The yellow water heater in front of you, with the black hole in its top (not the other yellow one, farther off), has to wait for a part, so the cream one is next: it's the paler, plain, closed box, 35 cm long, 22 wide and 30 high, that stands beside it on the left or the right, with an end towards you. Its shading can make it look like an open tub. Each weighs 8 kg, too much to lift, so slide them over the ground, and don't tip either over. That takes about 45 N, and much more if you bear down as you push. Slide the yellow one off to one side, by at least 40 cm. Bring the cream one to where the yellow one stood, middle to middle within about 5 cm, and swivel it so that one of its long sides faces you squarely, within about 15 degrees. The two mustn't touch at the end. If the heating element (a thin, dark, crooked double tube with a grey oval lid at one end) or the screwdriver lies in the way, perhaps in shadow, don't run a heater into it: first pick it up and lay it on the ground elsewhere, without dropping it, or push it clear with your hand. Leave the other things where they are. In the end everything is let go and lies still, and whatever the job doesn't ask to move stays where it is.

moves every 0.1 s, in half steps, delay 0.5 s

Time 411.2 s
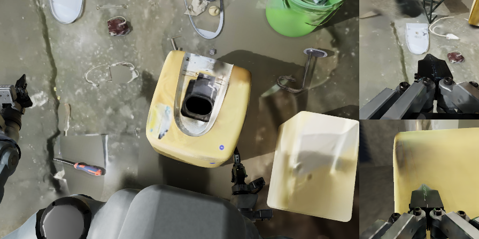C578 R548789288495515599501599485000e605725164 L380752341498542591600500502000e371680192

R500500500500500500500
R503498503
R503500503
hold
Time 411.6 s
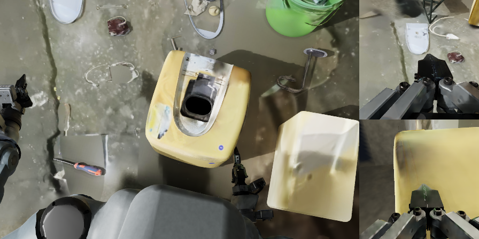C578 R547788288494515599501599485000e605725163 L380752341498542591600500502000e371680192

hold
hold
R501510498498502499500
R500520492493504498500
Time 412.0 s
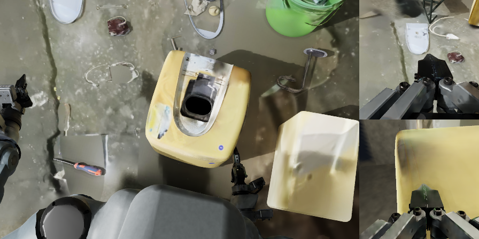C578 R547788288493515599500599485000e605725163 L380752341498542591600500502000e371680192

R484506494498500501500
R466486499504496505500e469508473
R466480499505494505500e466506470
R463476500506492507500
R461476501506492507500
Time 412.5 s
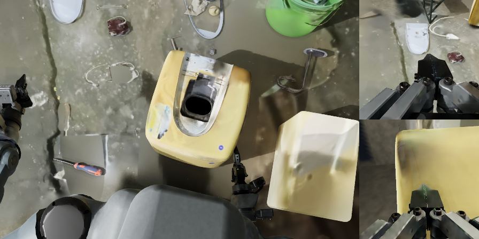C578 R547788289494515599500599485000e605725163 L380752341498542591600500502000e371680192

R459472501506492507500
R456470500506490507500e476504482
R452468501509490508500e473504479
R452468501509490508500
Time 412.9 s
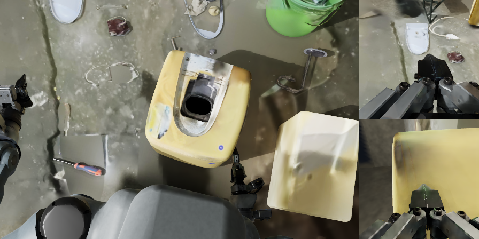C578 R547789288495516599501599484000e601726159 L380752341498542591600500502000e371680192

R457468502508490506500
R457468502507490504500
R454468501507488504500e487502489
R452468499508488506500e486502487
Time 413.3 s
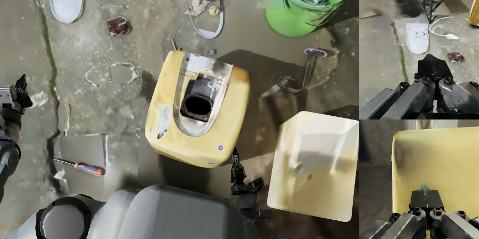C578 R546789288494516599501599484000e600726158 L380752341498542591600500502000e371680192

R454468501508490506500
R454468501508488506500
R452468499508488506500
R452468499505488505500
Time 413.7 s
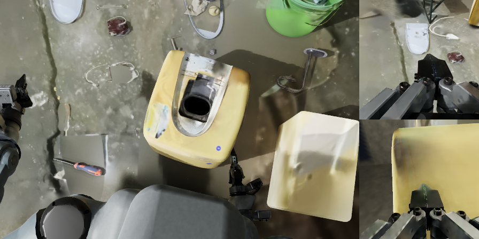C578 R545789287492516598500599484000e598726157 L380752341498542591600500502000e371680192

R452468499505488505500
R452468499504488505500
R452468499504486505500e496496493
R452466499504488505500e493498491
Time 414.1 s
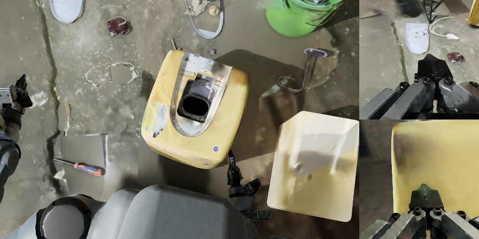C578 R542789286490515598500599484000e597725155 L380752341498542591600500502000e371680192

R456468500504490505500
R459466501505490505500
R500500500500500500500
R500500500500500500500
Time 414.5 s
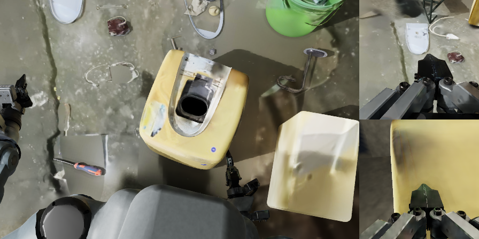C578 R540789285486517598502599483000e599724156 L380752341498542591600500502000e371680192

R503496503
R505498503
R503498503
hold
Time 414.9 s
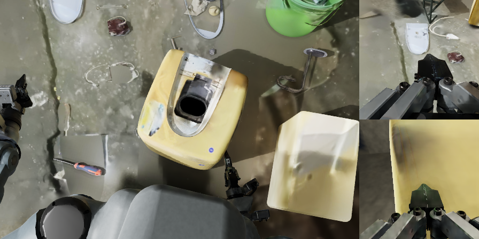C578 R539789285484518597502598482000e599723155 L380752341498542591600500502000e371680192

hold
hold
R524502518498500499500
R548502536496500499500
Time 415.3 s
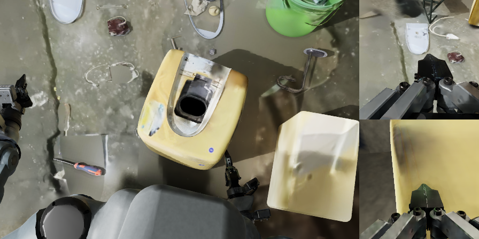C578 R539788285483518597502598482000e599723155 L380752341498542591600500502000e371680192

R561498545495502497500
R546500553
R535500563496500499500
R534502567495502497500
R532500568e494528523
R528500569498500499500e490532524
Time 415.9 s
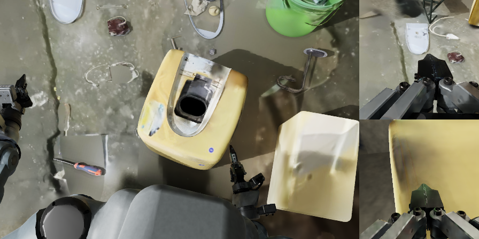C578 R545789290484520597502598480000e602723158 L380752341498542591600500502000e371680192

R530502568495502497500
R529500571495502497500
R520502571496502499500
R523502572496502499500
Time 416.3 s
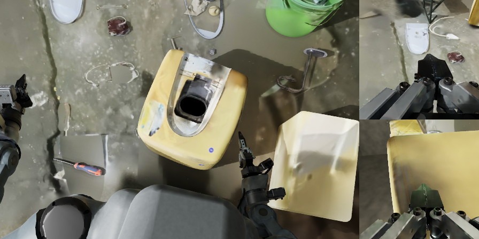C578 R552789301484524596503597477000e605725162 L380752341498542591600500502000e371680192

R518502572496502499500
R515504573495502497500e484540544
R512504571494502500500e480540547
R515502566496502499500
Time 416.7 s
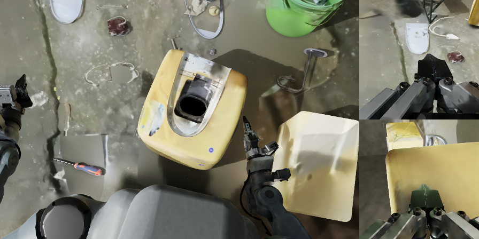C578 R557789317485527595504596473000e603732170 L380752341498542591600500502000e371680192

R515500558
R509504545498500499500
R506508534496500499500
R506506527
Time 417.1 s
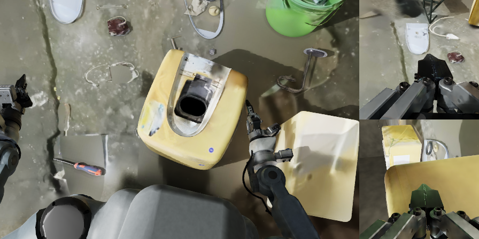C578 R560790331486531594505595469000e601740179 L380752341498542591600500502000e371680192

R502506522
R501506510
R494506500
R486506496496498501500
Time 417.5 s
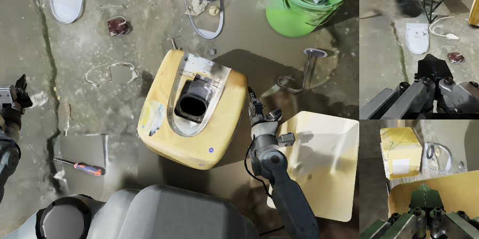C578 R562790342487533593506594468000e600744187 L380752341498542591600500502000e371680192

R482504497499496502500
R487498498e491506496
R489502497e488506495
R488504495499498502500
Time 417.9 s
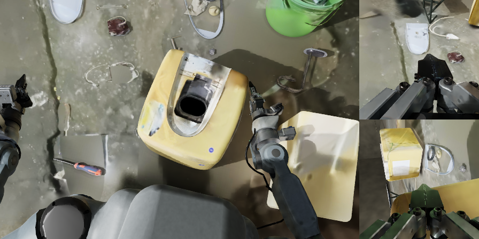C578 R563789346487533593506594467000e599746191 L380752341498542591600500502000e371680192

R491504496
R497504497
R499504496
R499504496
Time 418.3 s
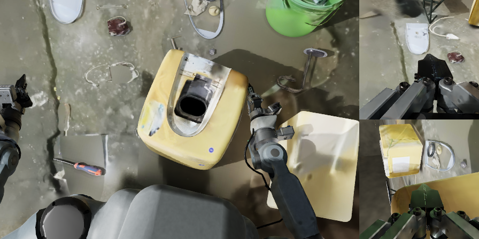C578 R560789346485533593505594467000e599746191 L380752341498542591600500502000e371680192

R499504496
R499506496
R499506496
hold
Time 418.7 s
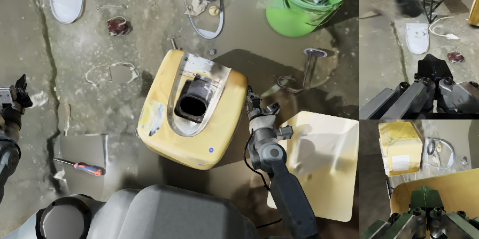C578 R559789346483533593505594467000e598747190 L380752341498542591600500502000e371680192

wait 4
R502500493506502500500
R504500486513502502500
R483496490516500504500
R465486500518496505500
R461482503518496505500
R457480502516494506500
R454480501517494508500
R450480500517492508500
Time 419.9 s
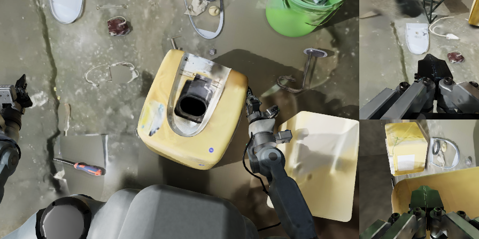C578 R559788344484527595503596473000e597747188 L380752341498542591600500502000e371680192

R448484498512492505500
R447488496507490504500
R445488497504490505500
R443488496502488506500
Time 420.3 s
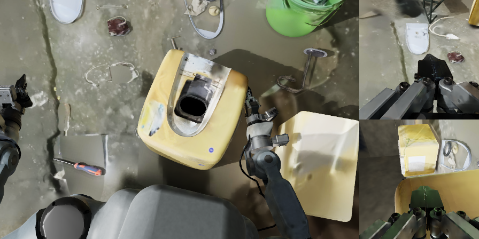C578 R559787345486516598502599484000e594749188 L380752341498542591600500502000e371680192

R441488498506488507500
R440488501510488505500e479514506
R440490501512488505500
R440492501510488505500
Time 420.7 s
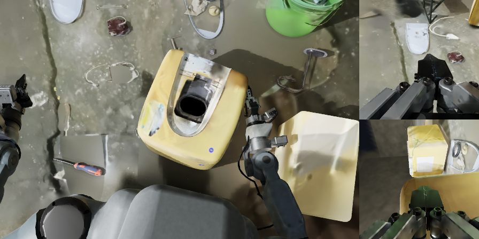C578 R559786345486510599501600490000e592750188 L380752341498542591600500502000e371680192

R438496501508486506500
R437498504508486506500
R437500504510488505500
R500500500500500500500
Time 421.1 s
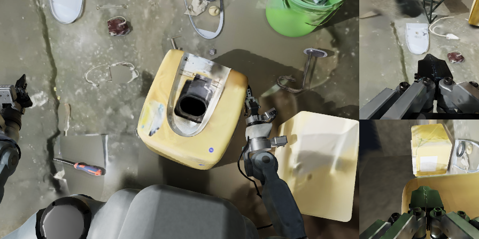C578 R558785346486505599501600495000e591751188 L380752341498542591600500502000e371680192

R500500500500500500500
R496498495
R498496494
R499496496
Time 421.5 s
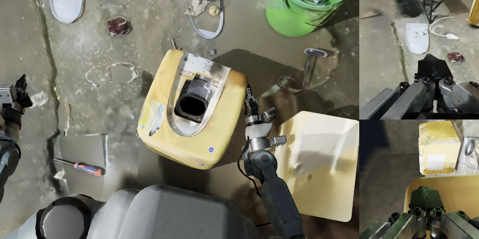C578 R558784346484498599499600502000e589752189 L380752341498542591600500502000e371680192

hold
hold
R506496498
R512496497
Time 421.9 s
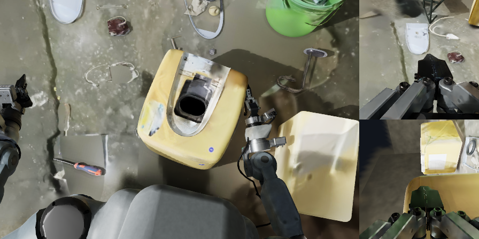C578 R558784345484498599499600502000e589752189 L380752341498542591600500502000e371680192

R511518503513498501500
R505538509526496503500
R493542512513498502500
R487526512
R473492508502496499500
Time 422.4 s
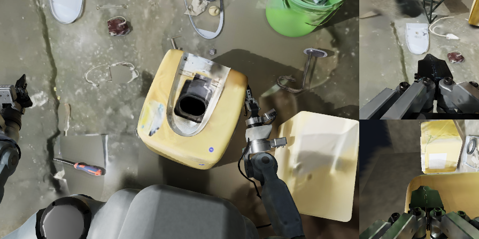C578 R558784345484497599499600502000e590751189 L380752341498542591600500502000e371680192

R461482503504492501500
R455480503504490501500
R449476502505488503500
R444474501505488503500
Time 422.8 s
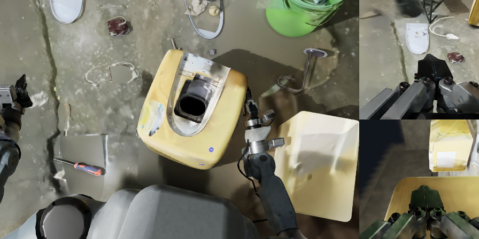C578 R558788346482486597497599513000e586755194 L380752341498542591600500502000e371680192

R442474502505488503500
R440472501507486504500
R440472501507486504500
R437472499507486504500e484508502
R437470497507488504500e484508501
R437472499507488504500
R437474499509486504500
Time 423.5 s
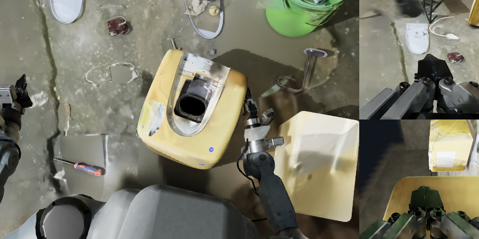C578 R558788346482486597497599513000e586755194 L380752341498542591600500502000e371680192

R436474502512486505500
R435474504512486505500
R435476504511486503500
R435476504511486503500
